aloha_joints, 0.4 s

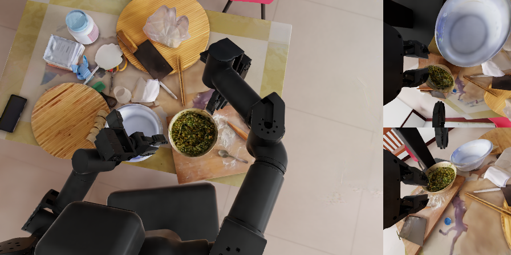R joints -76 -34 89 -62 -13 81 93, 422 -284 169, -44 24 -87, 46 -76 -45, 27. L joints -11 17 -35 -118 128 18 89, 301 -56 174, 2 -49 -87, 44 -78 45, 31. Camera 193 -167 1152, 17 -2 -99, -10 -100 0
[-0.195, 0.299, -0.612, -2.051, 2.241, 0.307, 1.561, 0.38, -1.335, -0.592, 1.553, -1.084, -0.230, 1.418, 1.625, 0.32]

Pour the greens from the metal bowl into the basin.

[-0.258, 0.332, -0.717, -1.990, 2.258, 0.239, 1.478, 0.37, -1.310, -0.573, 1.542, -1.055, -0.239, 1.427, 1.584, 0.34]
